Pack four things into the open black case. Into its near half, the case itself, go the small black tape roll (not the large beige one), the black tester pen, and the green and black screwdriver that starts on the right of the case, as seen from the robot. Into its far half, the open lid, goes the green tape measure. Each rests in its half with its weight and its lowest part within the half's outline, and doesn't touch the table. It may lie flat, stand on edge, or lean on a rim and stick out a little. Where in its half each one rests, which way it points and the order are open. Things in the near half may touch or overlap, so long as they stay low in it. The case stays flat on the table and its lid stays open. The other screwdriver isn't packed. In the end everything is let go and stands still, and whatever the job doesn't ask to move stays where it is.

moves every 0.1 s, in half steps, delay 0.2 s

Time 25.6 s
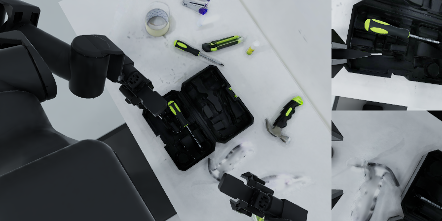C580 R553698219486599507543499590073e546618134 L482697285520596479427500431016e397627316

R524504473497492493500 L545510453500514500490
R524504473497492493500 L543516454500514500490
R515504484 L526512471500508500490e530526486
R513504487498498496500 L517518480500506500490e514520483
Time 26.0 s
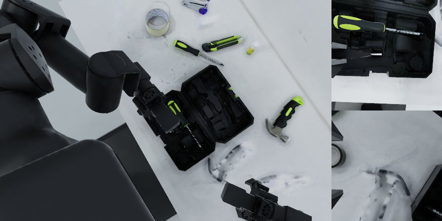C580 R557698213489599505538500593073e546615131 L491698275518596477421500439016e409635317

R514504485498496496500 L513528480497506501490
R515502484498496496500 L513528480
R512502489 L509516489
R511502490499498497500 L506514494500502500490
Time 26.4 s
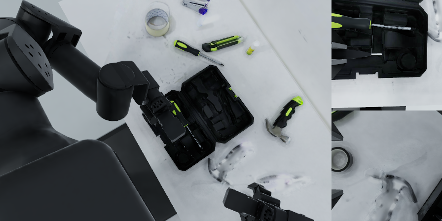C580 R559699210491600503535500594073e546613130 L495703271517596476418500443016e414639314

R512502489499496497500 L504518498
R511502490 L502518497
R510502492499498497500e494502494 L500514496
R507502493 L500510496
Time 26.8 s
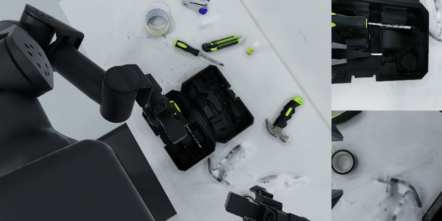C580 R561699208493600502533500594073e546612129 L496706271517596476417500444016e415640313

R507502493499498497500 L499510497
R508502491 L499510497
R511502490 L501510498
R508502491499498497500 L501508498
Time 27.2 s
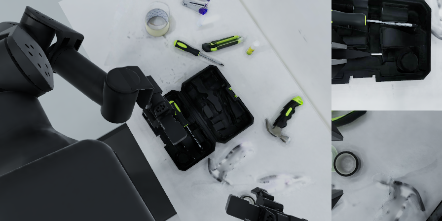C580 R562699207494600502532500595073e545612128 L496708270517596476417500444016e415641312

R505500496 L501504498
hold
hold
hold
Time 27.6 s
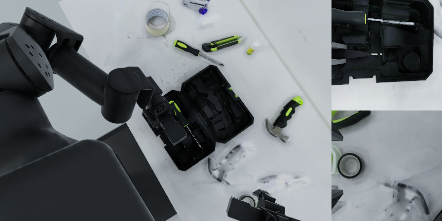C580 R563699206495600502531500595073e545612128 L496709270517596476417500444016e415641311

R500506500 L500500500500500500514
R500514500 L500500500500500500512
R500524500 L500492500500500500510
R497530501 L500482500
R497536501 L502466501
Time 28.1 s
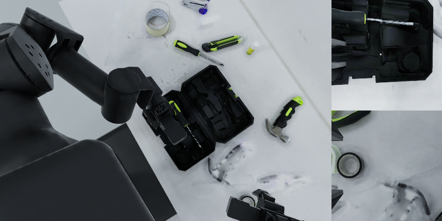C580 R563701206496600502531499595073e545612128 L496709270517596476417500443026e415641311

R496542500 L500458500
R497536498 L502446511
R497528498 L503446518
R500520500 L506452520
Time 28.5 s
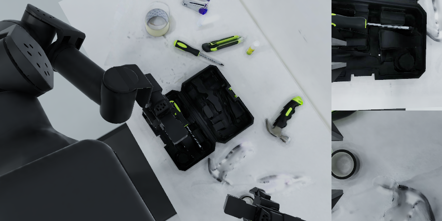C580 R563708206496600502531499595073e545615130 L496702270516596476418500443027e416640313

R497516501 L507468523
R498514499 L504480527
R498512499 L503486525
R500510500 L502488520
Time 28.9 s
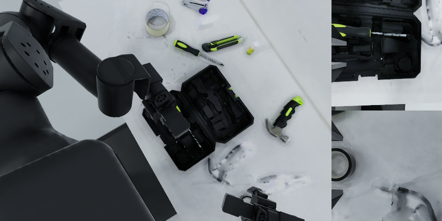C580 R563711206496600502531500595073e545617131 L497695274517596476417500444027e417637317

R500506500 L501492513e490500496
R500504500 L501496510e490502494
R498506499 L499500509
R498506499 L500498512
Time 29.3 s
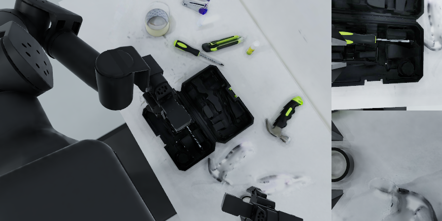C580 R563713206496600502531500595073e545618132 L497693278517596476417500444027e415636319

R498506499 L499498513
R500506500 L500498512
R500506500 L500500512
R500504500 L499500509
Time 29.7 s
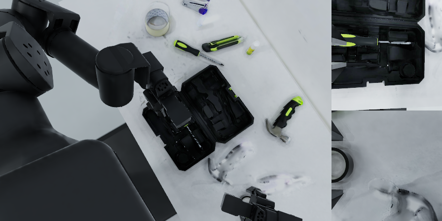C580 R563713206496600502531500595073e544618132 L498692280517596476417500444027e414635319

L497500505
hold
hold
hold
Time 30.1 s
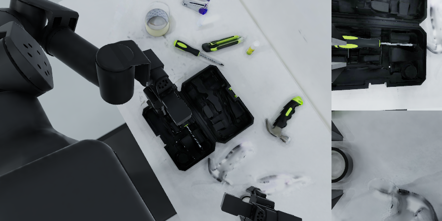C580 R563714206496600502531500595073e544618132 L497692281517596476417500443027e414635319

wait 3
R500500500500500500460 L501496503498498499500
R500500500500500500460 L503490507497496498500
R500500500500500500460 L503484514498492496500
R500498500500500500460 L504480519496488495500
R500488500500500500460 L503476525493484496500
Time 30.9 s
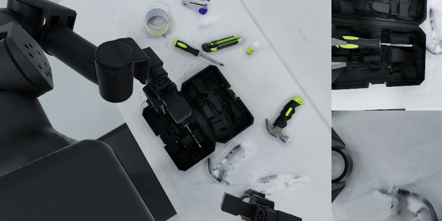C580 R563714206496600502531500595052e544618132 L497691282518595475419500442027e413634319

R500478500500500500460 L506472532493480493500
R498456503 L506470535492478490500
R496438510 L506472535491476492500
R483436523503498499490 L505474537491476492500
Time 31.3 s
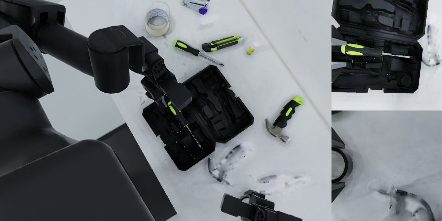C580 R562711206495600501531500595052e545617131 L498686287525593472426500433027e408633317

R470442533503496499490 L506474535492478490500
R458460540502494501490 L505476534492478490500
R459474542500494500490 L506476535492476490500
R453488544500494500490 L505476537493476488500
